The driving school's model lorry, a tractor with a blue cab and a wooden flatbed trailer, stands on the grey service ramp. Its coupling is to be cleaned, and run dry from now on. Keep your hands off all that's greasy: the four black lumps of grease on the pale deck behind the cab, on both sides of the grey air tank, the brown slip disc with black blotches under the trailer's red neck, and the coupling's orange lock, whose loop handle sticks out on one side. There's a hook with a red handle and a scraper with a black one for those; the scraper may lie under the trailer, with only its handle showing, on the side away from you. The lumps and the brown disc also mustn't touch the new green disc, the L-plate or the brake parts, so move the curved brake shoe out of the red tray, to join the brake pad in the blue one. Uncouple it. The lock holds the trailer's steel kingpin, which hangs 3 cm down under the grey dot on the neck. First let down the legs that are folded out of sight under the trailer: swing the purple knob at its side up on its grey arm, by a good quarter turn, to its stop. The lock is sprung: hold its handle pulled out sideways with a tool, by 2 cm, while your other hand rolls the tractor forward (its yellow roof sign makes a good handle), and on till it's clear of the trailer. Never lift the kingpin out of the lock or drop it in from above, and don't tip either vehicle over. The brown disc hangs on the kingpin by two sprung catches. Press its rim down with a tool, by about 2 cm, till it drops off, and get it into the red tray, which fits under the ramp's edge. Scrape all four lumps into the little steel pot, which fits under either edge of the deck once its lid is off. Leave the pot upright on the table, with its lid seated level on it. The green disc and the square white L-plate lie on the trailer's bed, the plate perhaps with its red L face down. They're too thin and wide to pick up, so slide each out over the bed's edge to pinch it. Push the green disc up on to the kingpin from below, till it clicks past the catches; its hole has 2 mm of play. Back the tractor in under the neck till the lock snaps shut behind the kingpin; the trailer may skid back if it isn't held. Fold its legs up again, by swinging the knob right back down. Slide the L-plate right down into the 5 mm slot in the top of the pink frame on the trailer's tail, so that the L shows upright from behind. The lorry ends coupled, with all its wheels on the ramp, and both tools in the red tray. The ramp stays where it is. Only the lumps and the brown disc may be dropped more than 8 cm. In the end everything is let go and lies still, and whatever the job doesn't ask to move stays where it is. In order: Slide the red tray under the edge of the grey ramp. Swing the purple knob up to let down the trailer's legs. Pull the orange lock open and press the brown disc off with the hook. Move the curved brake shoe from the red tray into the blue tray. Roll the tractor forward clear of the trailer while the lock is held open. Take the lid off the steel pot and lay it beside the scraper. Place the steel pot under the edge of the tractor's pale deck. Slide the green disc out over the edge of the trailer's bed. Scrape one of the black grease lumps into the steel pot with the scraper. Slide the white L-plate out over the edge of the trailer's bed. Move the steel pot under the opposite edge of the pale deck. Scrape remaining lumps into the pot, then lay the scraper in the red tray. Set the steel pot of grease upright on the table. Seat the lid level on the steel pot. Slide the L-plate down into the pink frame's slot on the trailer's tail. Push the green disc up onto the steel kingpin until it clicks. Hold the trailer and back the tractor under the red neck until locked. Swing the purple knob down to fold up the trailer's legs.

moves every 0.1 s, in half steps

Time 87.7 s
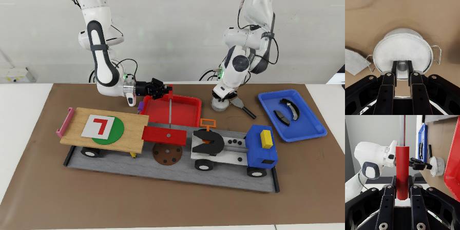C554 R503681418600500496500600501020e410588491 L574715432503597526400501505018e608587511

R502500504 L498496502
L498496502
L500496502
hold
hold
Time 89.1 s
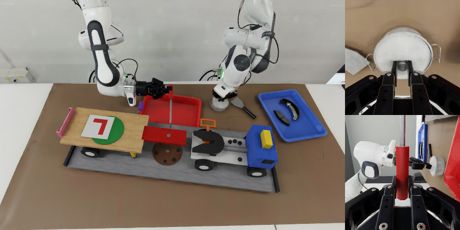C554 R504681418600500497500600501020e410588491 L574715433501597525400500505018e608587512

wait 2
R528506505504502502490 L500478500
R558514510508504502490 L500454498
R562514508510506502490 L500448498502502498490
R578516512514510504490 L515452476504506500490
R586520515518514509490 L529464455506510500490
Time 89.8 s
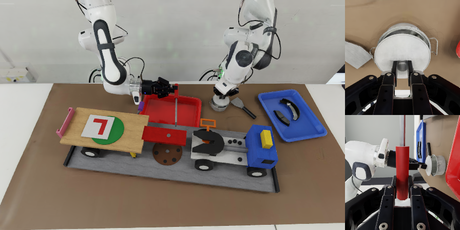C554 R512682421600502495498600504020e412588492 L574709432501597525400499506018e609587515

R595522519520516511490 L544476435508512500490
R576516516516512508490 L540488441508510498490
R572514510518516511490 L546502429508506496490
R568514500518520515490 L552512419508504494490
R576518498519524519490 L561518408508504492490
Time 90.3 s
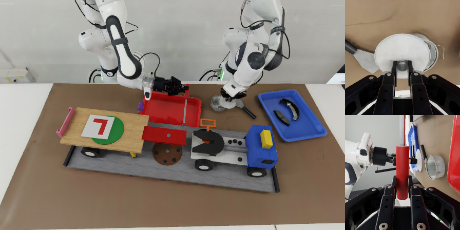C554 R525686424598512487490599512020e415588494 L582706424499597526401496510018e610587511

R560512502516518512490 L548516423508504492490
R550512487516518514490 L548520421506498492490
R537518467513520518490 L550524417504494492490
R535524451515524522490 L559524410500492490490
R526526435513524522490 L550538421500494492490
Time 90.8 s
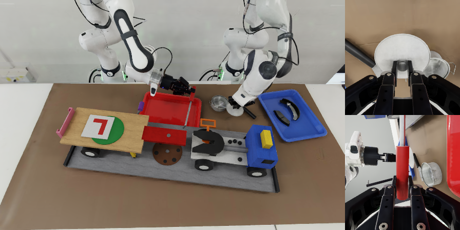C554 R532687420594526478479596519020e417588494 L590707412499597526400497506018e609588501

R514530422511522522490 L536552437500496492490
R503534410509522522490 L523562455502498492490
R491538406505518520490 L517564464502500492490
R483536409503516518490 L515558470502500492490
R478536419504512514490 L515550474502500494490
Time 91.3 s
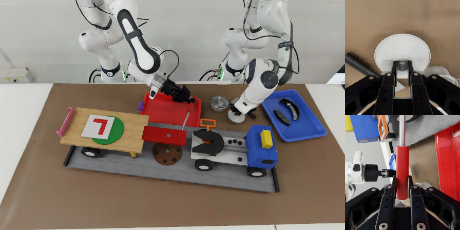C554 R530690405587538468468592523020e421589489 L592715408499597525400498504018e608589494

R480532431504510512490 L515542476502500494490
R485528450504508510490 L515536478500500494490
R489524462504506508490 L513534480500500494490
R493524470504506506490 L513534482500502494490
R493522474504504506490 L512534484502502494490
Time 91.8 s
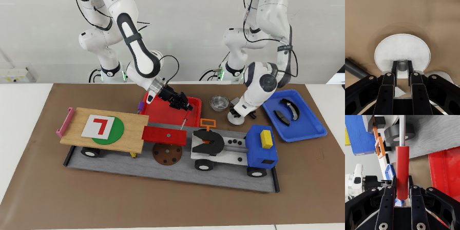C554 R527693397584542464465590524020e422591485 L592718407499597525400498504018e608590492

R493522476504504506490 L512534486502502494490
R493522476504504506490 L512534486502502494490
R493522478504504504490 L512534484502502494490
R493522478504506504490 L512534486500502494490
R495522480504504504490 L512532486500502494490
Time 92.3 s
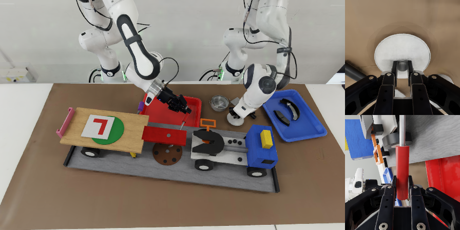C554 R525694394582544463463590524020e423591484 L592720407499597525400498504018e608590490

R498518486504504504490 L512528486500502494490
R500516490 L512524488502502494490
R502514492 L512522486502502494490
R502514494 L512522486502502494490
R502514496 L512522486502502494490
R502516496 L512522486502502494490
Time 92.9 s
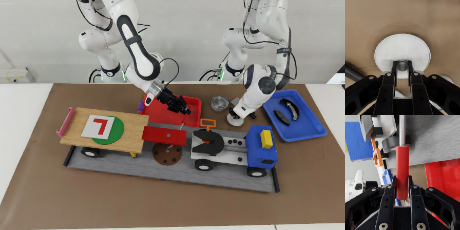C554 R525695393581545462462589525020e423591483 L592721407499597525400498504018e608591489

R502516496 L512522486502502494490
R502516496 L510520486
R502516496 L504514486
R502516496 L500506488
R502514496 L498498490
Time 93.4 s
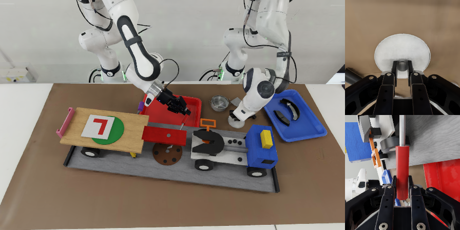C554 R525696392581545462462589525020e423592482 L594724406501596526400500505018e607592486

R504510498 L496494496
R504504500 L498494500
R504500502 L498494502
R502496504 L498494502
R502496504 L498494502
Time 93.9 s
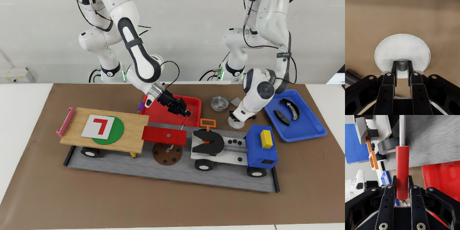C554 R525697391580546462462589527020e424592481 L594724405502597526400500505018e607592485

R502496504 L498494502
R502496504 L498494502
R502496506 L498494504
R502496506 L500494504
R502496506 L500494504
R500496504 L502494504
R500496504 L502494504
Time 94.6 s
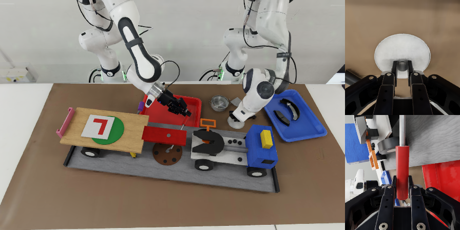C554 R525697392580546462462588527020e424592481 L594724405502597526400500505018e607592485

R500496504 L500494504
R500496504 L500494504
R498496502 L500494504
R496506504 L500494506
R496514506 L500496506
R496522506 L500496506
R496530506 L500496504
R496532506 L500496504
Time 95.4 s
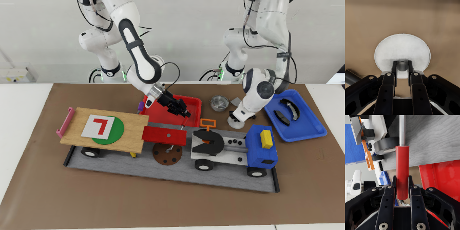C554 R525700392580547463461588528020e425593480 L594724405502597526400500505018e607592485

R498532504 L500496504
R500520504 L500496504
R500510502494500496490 L500496504
R498506502 L500496504
R498506502 L500496504
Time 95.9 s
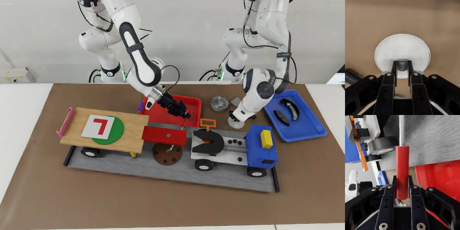C554 R525702392580547464461588528020e426593479 L594724405502596526400501504018e607592485

R493506526496496496490 L500496504
R491506550496494498490 L500496502
R488506576496490498490 L502496502
R483502594498488498490 L502496502
R479496605498486496490
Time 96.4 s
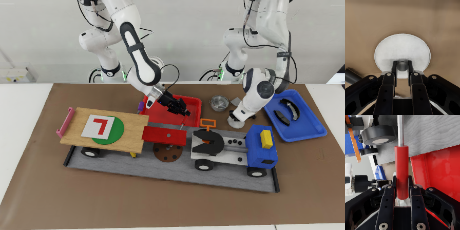C554 R525704399582548467459588526020e425593481 L594723405502596526400501505018e607592486

R475490611498486496490
R473488611496486496490
R473488611496486496490
R473486609496486496490
R473486607494486496490
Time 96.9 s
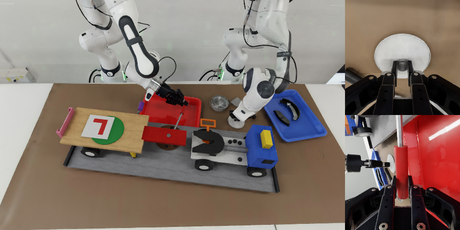C554 R523705416584548475457587523020e421590489 L594723405502596526400501504018e607592486

R475486595494488496490 L500500502500500500522
R477484585494488496490 L500500502500500500522
R480484571494490496490 L500500502500500500522
R480484561494492496490 L500502502500500500513
R482484558494492496490 L500476498
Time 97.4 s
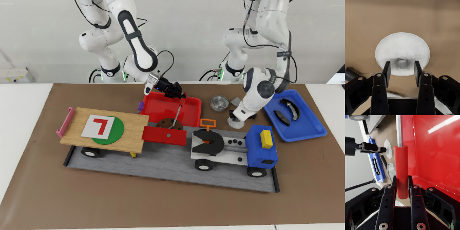C554 R521705428585548480456587520020e417588495 L594723405502596526400501504040e607591487

R482484556496492496490 L500452496
R484486556496492496490 L498426492498504502500
R482490558496492496490 L496410488498508502500
R482500552496494494490 L492426494496524504500
R483508546496494494490 L484450504496540504500
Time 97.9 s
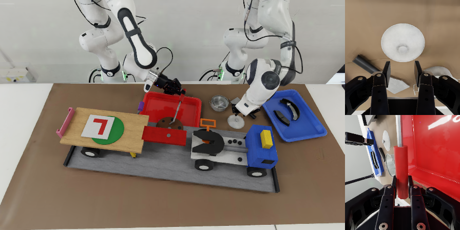C554 R521705434586548483455588518020e416587499 L594710405503597525400501509040e608590493

R483516540496496496490 L476476511496552504495
R483524536496496496490 L471492519498556502495
R483526540 L469502525498560500494
R485528544 L469506529498560500500
R491524550 L469506529498560500500
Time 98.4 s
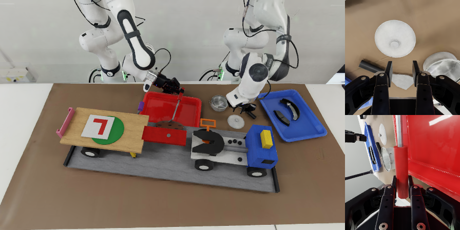C554 R519709440587547485455588518021e416587499 L589707407512597522409502541034e607589497

R496518552 L471506527498560502500
R500512554 L471506523496560502500
R500508554494500496490 L471508521496562502500
R498506554494500496490 L471510521498562502500
R496504552492500496490 L469510523500562500500
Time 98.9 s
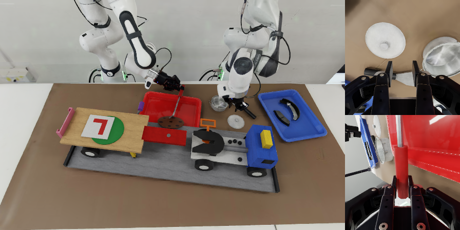C554 R520712449587548486455587519020e416587500 L585707411521596516429504570034e607588502

R497500550492500496490 L469510521500560500495
R495498548492500496490 L469510519500560500495
R493494534492500496490 L469510519500562500494
R491490520490502496490 L469510519502562500500
R490488508490502496490 L469510521502562500500
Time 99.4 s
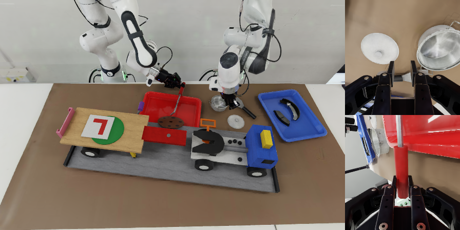C554 R521714456587548487455587519020e416587502 L581707414529595509457504590028e606588505

R488486504490502496490 L467508521504562500500
R488466504490502496490 L467508521504562500500
R488448502490502496490 L467508519504560500500
R488448502492502496490 L474508515502544502500
R486440504492502496490 L476508515502538502500
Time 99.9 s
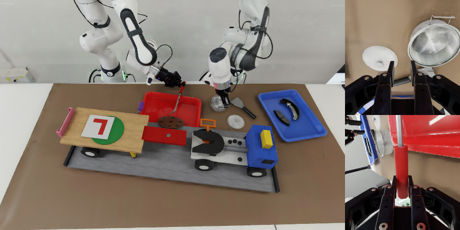C554 R522711455587547486456588517020e415587504 L576708417533594502487502599027e606587508

R486440508494500498490 L478506513502536502500
R484444510 L478506511502534502500
R484450510 L478506511502530502500
R484458508 L480506511502526502500
R484464508 L480506511502524502500
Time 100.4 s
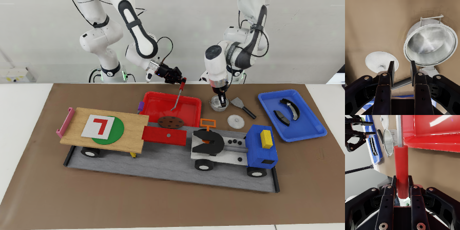C554 R522703455587547485456588517020e409587509 L574708419535594498502501600027e606587509

R484468508 L480506513502524502500
R484470508 L478506513502524502500
R484468508 L478506515502526502500
R484472508 L482506511502520502500
R484478508 L486506510502516504500
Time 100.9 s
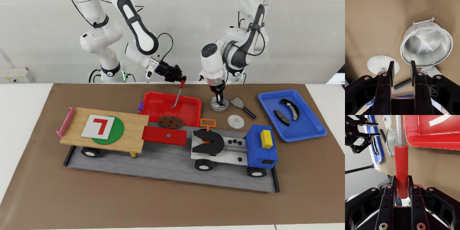C554 R522700455587547486455588516020e407587512 L571708420536593496511500599027e606587510

R484484506 L490506506500512504500
R484488506 L490506504500510504500
R484490506 L490506504500510504500
R484490506 L490506506500510504500
R484490506 L490506506502510504500
R484490506 L490506506502510504500
R488490506 L490506506502510506500
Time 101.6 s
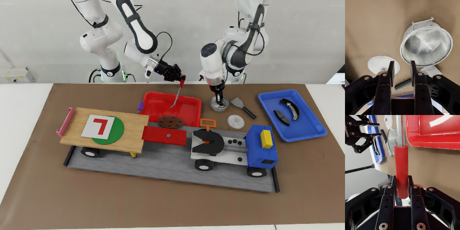C554 R520699455587547485456588516020e406587513 L571708420537593496512500599027e606587510

R492492506 L490506506502508506500
R496494504 L490506506500508506500
R498498504 L490506506500508506500
L490506506500508506500
L490506506502508504500
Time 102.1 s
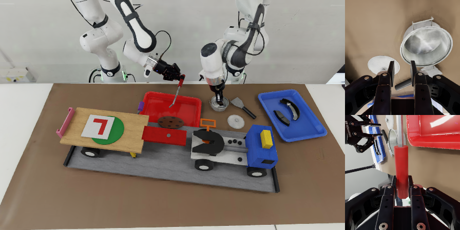C554 R520698455587546485456588515020e404587515 L571708421536593495512500599027e606587511

L490508506502508504500
L492506504502508504500
L492506504502506504500
L492506504502506504500
L492506504502506504500
L492506504502506504500
L492504504502506504500
L492504504500506504500
L492504504500506504500
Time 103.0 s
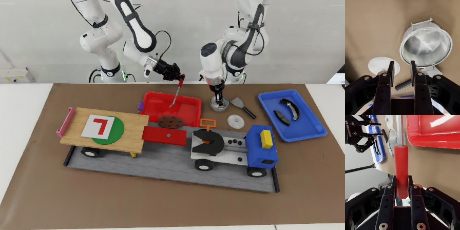C554 R520698456587546485456588515020e404587515 L571708421536593495513500599027e606587511

L494504504502506504500
L494504504502504504500
L494504504502504504500
R512494486506494494490 L496522504502506504500
R525486473512486490490 L498538502502506504500
R537480451518478487490 L502556502502506506500
R544480431520474485490 L504568500502506506500
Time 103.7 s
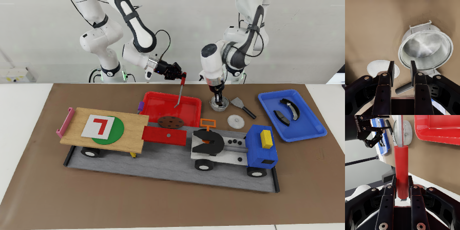C554 R522694455591541497460590516020e404587513 L571711422535594494515501599027e606587511

R530486421520470487490 L504568496502506504500
R515498414518466491490 L502564494504504504500
R478514421514468496490 L498548492
R450524429508470502490 L496534490
R446526442506476504490 L494524490
